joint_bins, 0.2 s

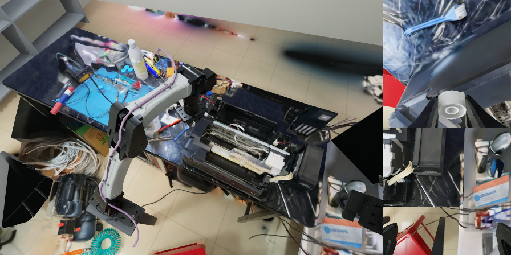R joints -13 75 90 -79 -5 -12, 274 -356 287, 43 0 -90, 1 -100 1, 90. L joints -18 127 123 -87 3 -74, 400 171 137, -4 -5 -100, 83 -55 -1, 23. Camera 48 8 783, 45 21 -87, 43 -90 0

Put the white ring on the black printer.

128 128 128 128 128 128 255 125 132 129 130 134 125 48
